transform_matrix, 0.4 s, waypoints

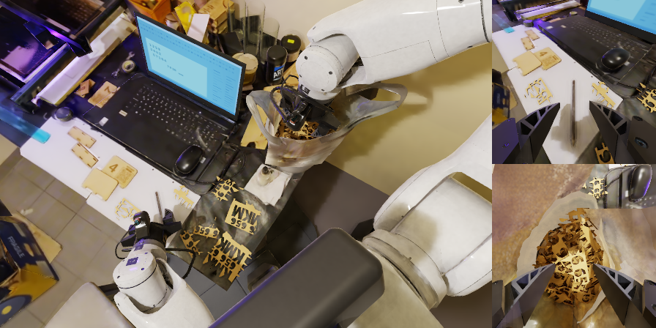R 284 -294 226, -1 0 -100, 97 26 0, 65. L 348 147 64, 61 -20 -76, -31 -95 0, 61. Camera 113 7 848, 26 -19 -95, -59 -81 0
right matrix: -0.260 0.966 -0.005 0.284 0.966 0.260 0.000 -0.294 0.001 -0.005 -1.000 0.226; gripper: 0.065
left matrix: 0.727 -0.311 0.613 0.348 -0.236 -0.951 -0.202 0.147 0.645 0.002 -0.764 0.064; gripper: 0.061

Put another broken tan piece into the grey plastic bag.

right matrix: -0.280 0.960 -0.003 0.281 0.960 0.280 0.004 -0.289 0.005 -0.002 -1.000 0.345; gripper: 0.066
left matrix: 0.727 -0.311 0.612 0.348 -0.237 -0.950 -0.202 0.148 0.645 0.002 -0.765 0.065; gripper: 0.060
